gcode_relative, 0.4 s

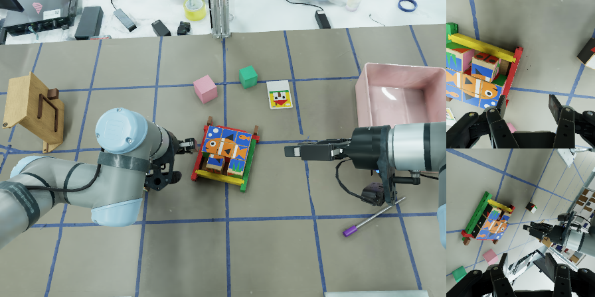R 401 -152 281, 26 79 -56, -39 62 68, 59. L 479 123 118, 28 -12 -95, -5 99 -14, 66. Camera 177 -20 801, 41 3 -91, -2 -100 -4

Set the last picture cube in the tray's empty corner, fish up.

T1 G91 G1 X0.0 Y0.0 Z0.0 A0.0 B0.0 C0.0 S59.8
T2 G91 G1 X-21.8 Y75.8 Z-17.4 A-5.2 B22.9 C28.5 S65.4
